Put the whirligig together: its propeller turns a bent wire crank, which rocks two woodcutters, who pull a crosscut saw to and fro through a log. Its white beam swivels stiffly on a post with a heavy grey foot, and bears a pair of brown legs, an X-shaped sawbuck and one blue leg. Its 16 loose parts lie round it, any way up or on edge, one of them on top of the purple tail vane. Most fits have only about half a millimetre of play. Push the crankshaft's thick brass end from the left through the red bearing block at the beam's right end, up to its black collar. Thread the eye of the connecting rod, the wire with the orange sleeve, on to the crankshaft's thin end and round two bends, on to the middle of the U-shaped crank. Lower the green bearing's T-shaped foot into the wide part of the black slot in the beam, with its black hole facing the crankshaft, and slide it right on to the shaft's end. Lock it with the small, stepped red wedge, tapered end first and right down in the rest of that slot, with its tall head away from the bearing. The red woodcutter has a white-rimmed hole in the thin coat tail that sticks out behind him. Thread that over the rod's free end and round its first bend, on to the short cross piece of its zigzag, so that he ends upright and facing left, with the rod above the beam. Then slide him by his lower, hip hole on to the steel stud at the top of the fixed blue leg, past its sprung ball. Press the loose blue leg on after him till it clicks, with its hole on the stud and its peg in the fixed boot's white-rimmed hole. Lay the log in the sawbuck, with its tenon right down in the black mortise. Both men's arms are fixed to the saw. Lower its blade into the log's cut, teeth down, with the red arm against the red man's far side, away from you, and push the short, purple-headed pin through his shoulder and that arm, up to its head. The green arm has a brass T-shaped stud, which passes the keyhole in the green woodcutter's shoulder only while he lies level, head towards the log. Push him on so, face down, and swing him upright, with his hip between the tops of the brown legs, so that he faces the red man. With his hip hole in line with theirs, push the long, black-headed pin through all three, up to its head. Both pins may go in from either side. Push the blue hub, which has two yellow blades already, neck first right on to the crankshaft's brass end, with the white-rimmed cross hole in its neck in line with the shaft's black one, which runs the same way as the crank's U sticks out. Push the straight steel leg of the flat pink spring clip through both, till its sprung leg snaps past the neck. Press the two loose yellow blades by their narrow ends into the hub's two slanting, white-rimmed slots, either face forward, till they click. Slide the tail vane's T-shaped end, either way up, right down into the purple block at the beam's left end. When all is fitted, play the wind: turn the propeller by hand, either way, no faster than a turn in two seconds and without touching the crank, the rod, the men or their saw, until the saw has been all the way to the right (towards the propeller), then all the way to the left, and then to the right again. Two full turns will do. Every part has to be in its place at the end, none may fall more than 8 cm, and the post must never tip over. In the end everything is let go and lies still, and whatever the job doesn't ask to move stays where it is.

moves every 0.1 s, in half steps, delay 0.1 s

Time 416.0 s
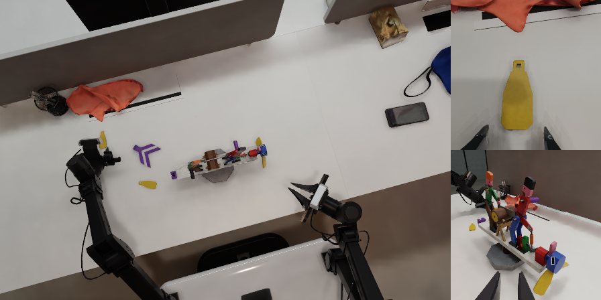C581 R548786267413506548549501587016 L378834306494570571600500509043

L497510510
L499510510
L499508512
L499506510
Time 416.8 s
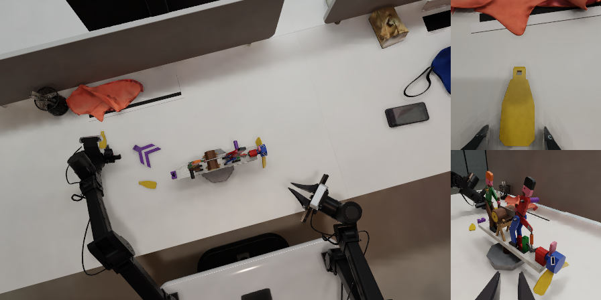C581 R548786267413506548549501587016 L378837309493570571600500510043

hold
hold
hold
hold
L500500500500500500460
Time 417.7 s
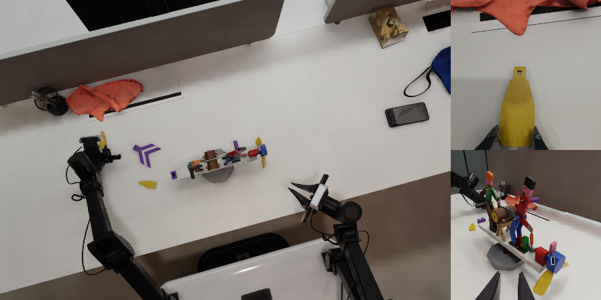C581 R548786267413506548549501587016 L378837309493570571599499510027

L500500500500500500473
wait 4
L500482500
L500464500
L501456498
L501450498
L502462499
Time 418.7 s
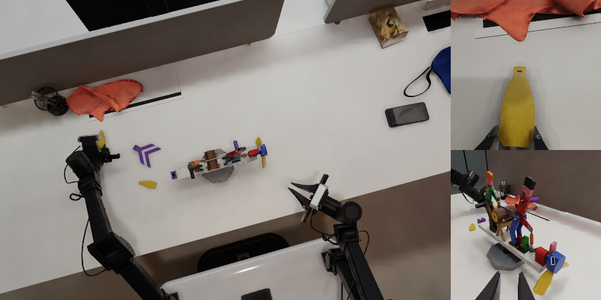C581 R548786267413506548549501587016 L378832309493570571599499510027

L502480499
L502490499
L501492498
L501490498
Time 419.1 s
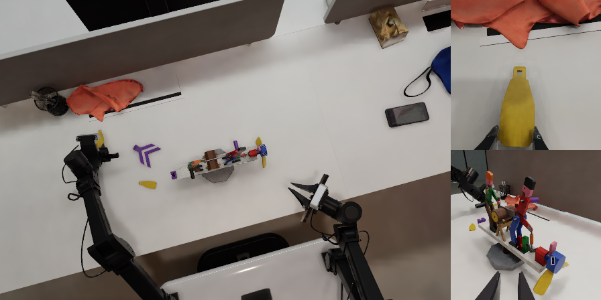C581 R548786267413506548549501587016 L378830309493570571599499510027

L501490498
L500492500
L500494500
hold
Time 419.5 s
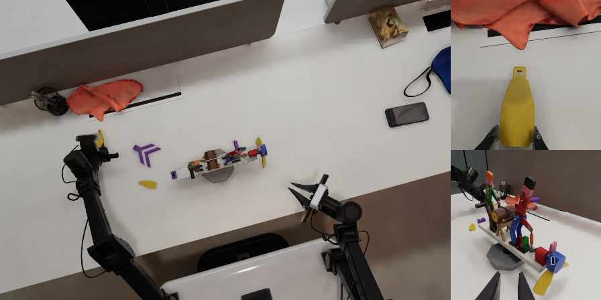C581 R548786267413506548549501587016 L378829309493570571599499510027

hold
hold
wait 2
L520486512503496497490
L538472526506494493490
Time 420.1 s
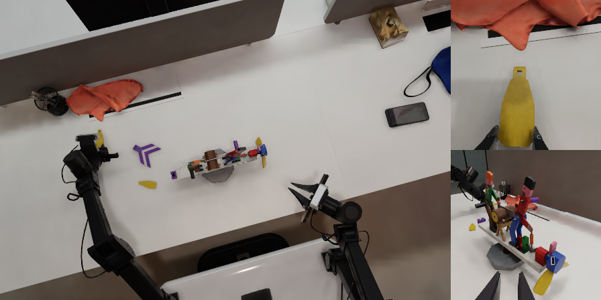C581 R548786267413506548549501587016 L378829309493570571599499511027

L571448543512490487490
L592434556518486482490
L606420557521482479490
L611416555522480475490
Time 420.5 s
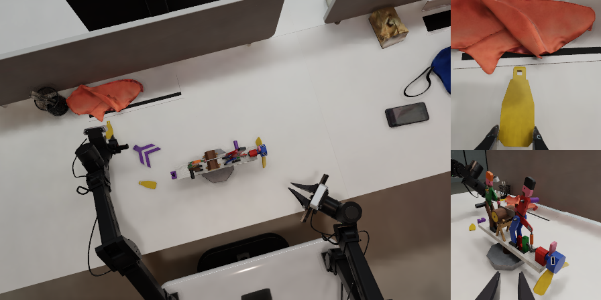C581 R548786267413506548549501587016 L395817318495564576598488517027

L612416546521480471490
L611416540521480469490
L614416531523482465490
L615414527523482465490
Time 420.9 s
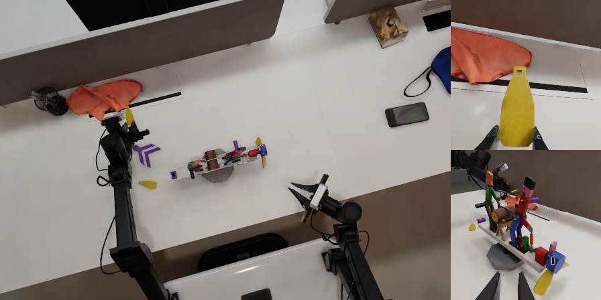C581 R548786267413506548549501587016 L419801326498555584592468523027

L617412519523484463490
L617412513522486460490
L617412504523488457490
L615412499521488456490
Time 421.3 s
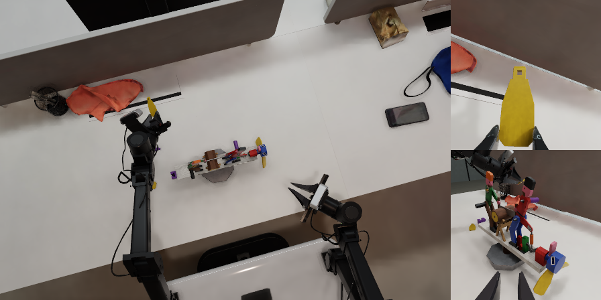C581 R548786267413506548549501587016 L443784329504543590579444524027

L615412491520490454490
L613412484520492454490
L599418481517494455490
L587428479514494458490
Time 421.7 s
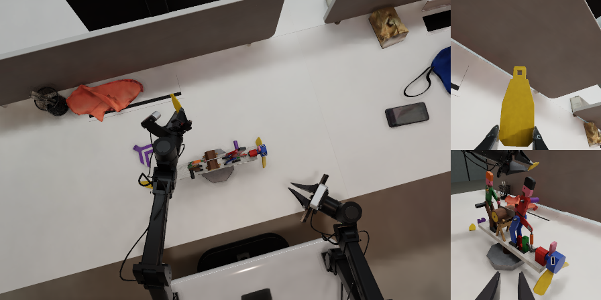C581 R548786267413506548549501587016 L466767326511531594559422519027

L577438478511494462490
L569444476510496463490
L572460475508498465490
L572474473505500468490
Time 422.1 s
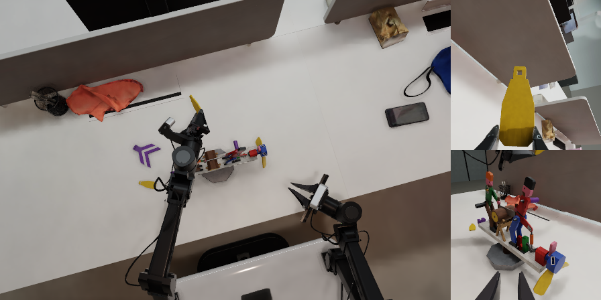C581 R548786267413506548549501587016 L481756320517523596540409515027

L573488471502500471490
L573496471499502473490
L579498464498502472490
L585500458498502470490
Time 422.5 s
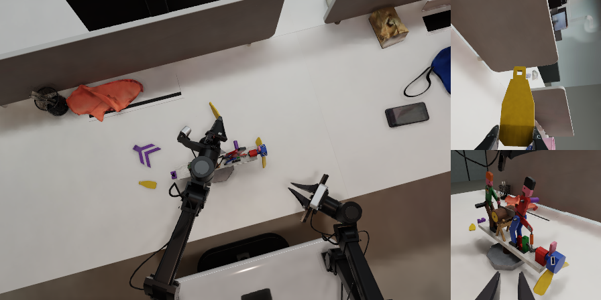C581 R548786267413506548549501587016 L496755314523521595524404515027

L599506445496502463490
L607510437494502457490
L590540447487496451490
L569566462484492448490
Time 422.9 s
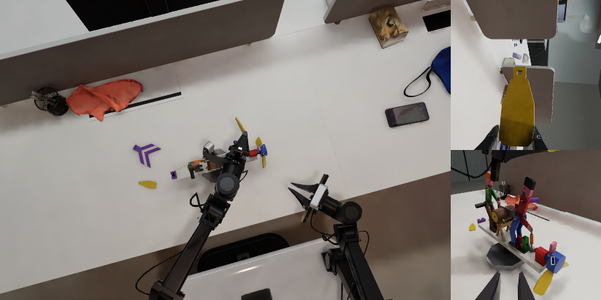C581 R548786267413506548549501587016 L516757301531520593501402520027

L549588473480486446490
L543592475479484448490
L543596466481482449490
L540596462481482449490
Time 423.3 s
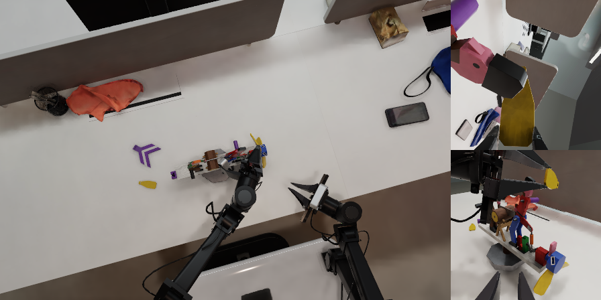C581 R548786267413506548549501587016 L525774294529524593470410533027

L532586461483484449490
L525576463485484452490
L522560473485488456490
L524550480486492461490
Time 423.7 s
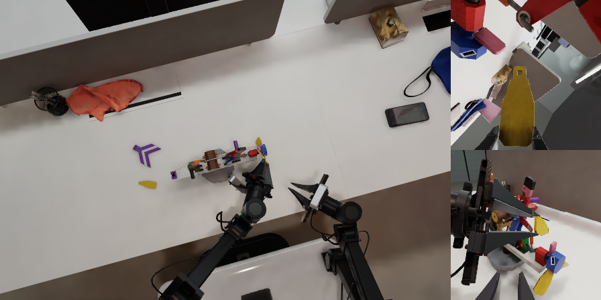C581 R548786267413506548549501587016 L530789287529526592444427539027

L523538492490496464490
L524536496490498468490
L514532510495500480490
L503532518498500491490
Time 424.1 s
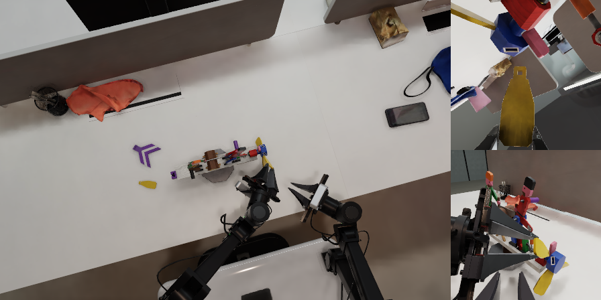C581 R548786267413506548549501587016 L534794285532526591431441542027

L498522516
L497510512
L500504506
L501506502
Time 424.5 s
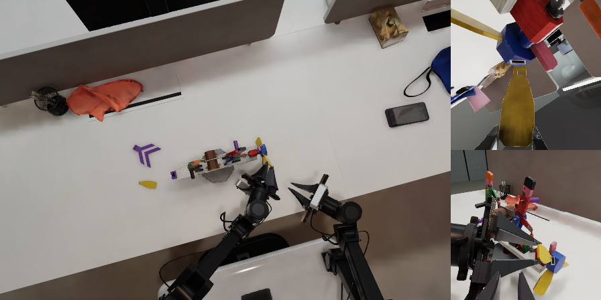C581 R548786267413506548549501587016 L533796287532526591430442541027

L501508502
L501508502
L501506502
hold
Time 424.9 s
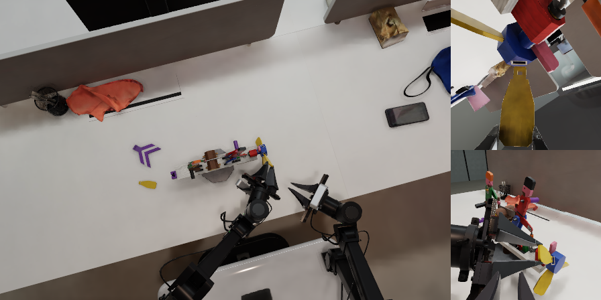C581 R548786267413506548549501587016 L534797287532526591430442541027

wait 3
L500502500
hold
L498502501502502501490
L498502501
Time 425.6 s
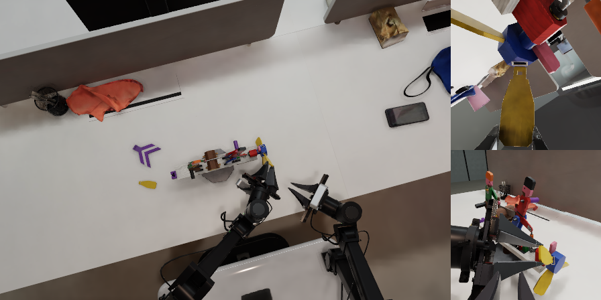C581 R548786267413506548549501587016 L534797288533525591430442541027

L501506498502502501490
L500508500502502501490
L498508499
L498504499502502501490
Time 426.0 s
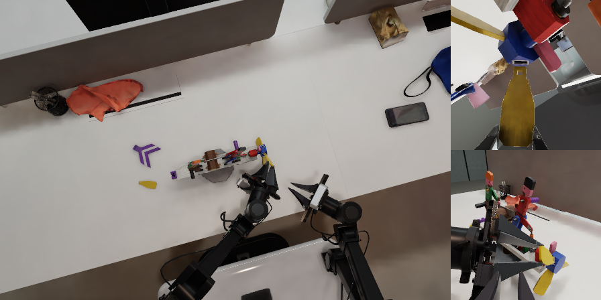C581 R548786267413506548549501587016 L534797288534524591430442541027

hold
L501504498
L501506498
L501504498
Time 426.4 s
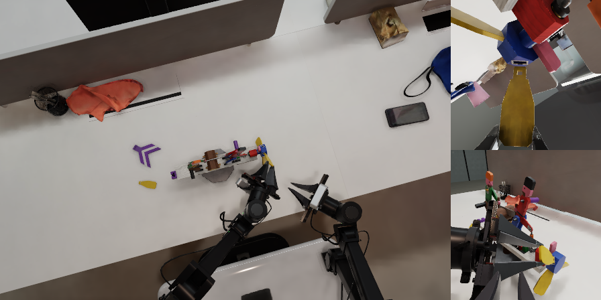C581 R548786267413506548549501587016 L534797288534523591430442541027

hold
hold
hold
L498500499
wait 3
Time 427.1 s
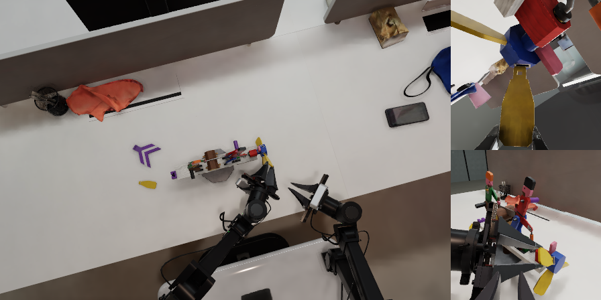C581 R548786267413506548549501587016 L534798287535523591430442542027

hold
hold
L498498501
L497498503502500501490
L497498503
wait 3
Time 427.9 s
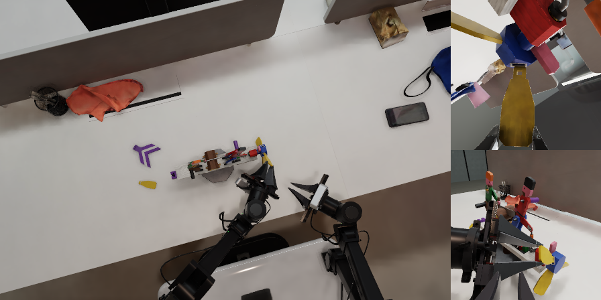C581 R548786267413506548549501587016 L533797288534523591430441541027

hold
L499502502
L501504502
L501504502
hold
L501500502
L501502502
hold
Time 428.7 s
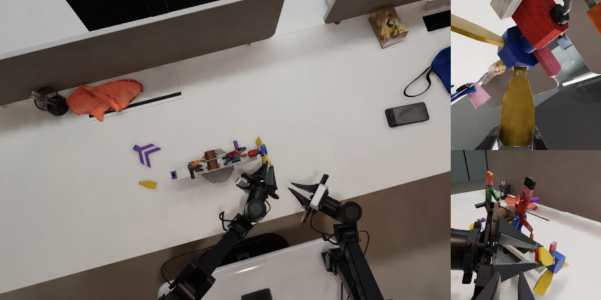C581 R548786267413506548549501587016 L533798288534523591430441541027

L499500502499500502490
hold
hold
L500504500
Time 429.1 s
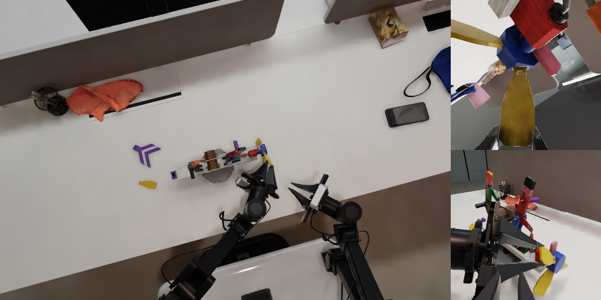C581 R548786267413506548549501587016 L533798288534523591431441541027

hold
hold
L499504502
L499504504498500499490
L498504506
